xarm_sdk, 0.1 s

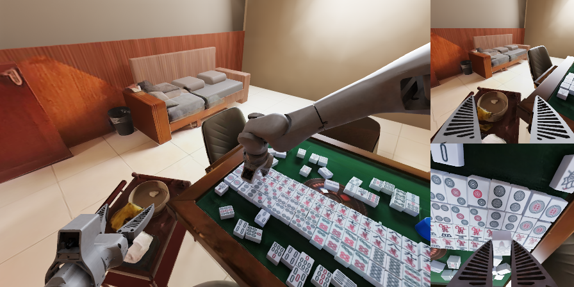R 579 -163 49, 43 -25 -87, 51 86 0, 36. L 343 269 141, 93 2 -37, 2 -100 -2, 119. Base. Camera 49 25 583, 81 0 -59, 0 -100 0
right.set_servo_cartesian([578.9, -163.3, 49.2, 179.8, 30.1, 149.4])
right.set_gripper_position(253)
left.set_servo_cartesian([342.5, 268.8, 141.1, -176.7, -68.3, -2.1])
left.set_gripper_position(839)
base.move(0.0, 0.0, 0.0)

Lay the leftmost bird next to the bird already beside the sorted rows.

right.set_servo_cartesian([563.5, -142.3, 45.8, 179.7, 29.6, 147.0])
right.set_gripper_position(185)
left.set_servo_cartesian([342.5, 268.9, 140.9, -176.7, -68.2, -2.1])
